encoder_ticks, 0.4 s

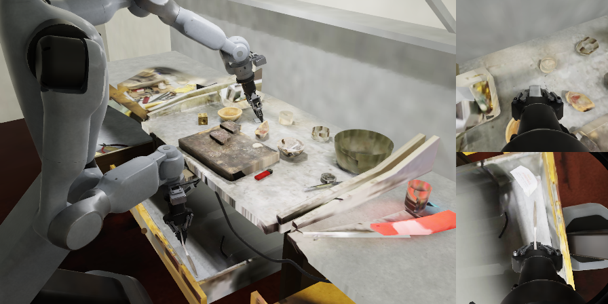R joints -74 87 3 101 87 36 80, 262 -92 -210, 6 -6 -100, -99 16 -7, 8. L joints 145 77 -63 -44 -137 40 0, 736 176 12, 33 -10 -94, -28 -96 0, 39. Camera -150 -1053 683, 45 75 -48, 86 -52 0
1206,3035,2087,3192,3036,2454,2958,8,3703,2923,1326,1549,491,2499,2051,39

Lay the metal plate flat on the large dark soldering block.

1118,2920,2084,3338,3187,2348,2814,0,3625,2893,1336,1453,539,2501,2082,22
